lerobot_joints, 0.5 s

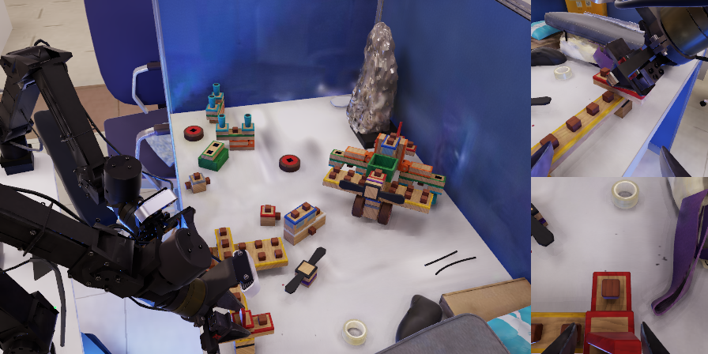R joints -17 68 28 -4 -3 -3, 312 -377 78, 68 -13 -72, -19 -98 0, 46. L joints -61 131 71 49 1 4, 264 -239 95, 41 -89 -18, -91 -42 -1, 77. Camera 161 -819 740, 31 71 -63, 92 -40 0
{"right_j1.pos": -17.3, "right_j2.pos": 68.4, "right_j3.pos": 28.2, "right_j4.pos": -3.7, "right_j5.pos": -3.4, "right_j6.pos": -3.2, "right_grip.pos": 52, "left_j1.pos": -60.9, "left_j2.pos": 130.7, "left_j3.pos": 71.4, "left_j4.pos": 49.5, "left_j5.pos": 0.8, "left_j6.pos": 4.4, "left_grip.pos": 87}

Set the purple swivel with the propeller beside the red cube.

{"right_j1.pos": -18.7, "right_j2.pos": 52.6, "right_j3.pos": 30.9, "right_j4.pos": -21.5, "right_j5.pos": -4.2, "right_j6.pos": -3.9, "right_grip.pos": 52, "left_j1.pos": -60.9, "left_j2.pos": 130.7, "left_j3.pos": 71.4, "left_j4.pos": 49.5, "left_j5.pos": 0.8, "left_j6.pos": 4.4, "left_grip.pos": 88}
